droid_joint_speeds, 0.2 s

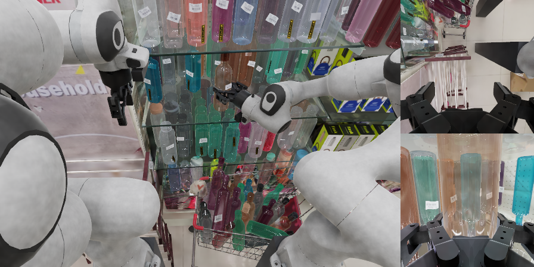R joints -54 67 60 -118 123 141 -65, 662 -55 118, 76 65 0, -65 76 0, 64. L joints 0 -39 0 -155 0 112 46, 316 252 280, -7 -1 -100, -100 0 7, 85. Camera -215 48 768, 68 -1 -74, -1 -100 0

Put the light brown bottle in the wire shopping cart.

[-0.02, -0.02, 0.02, -0.02, 0.01, 0.00, 0.00, 0.72, 0.00, 0.00, 0.00, 0.00, 0.00, 0.00, 0.00, 0.00]
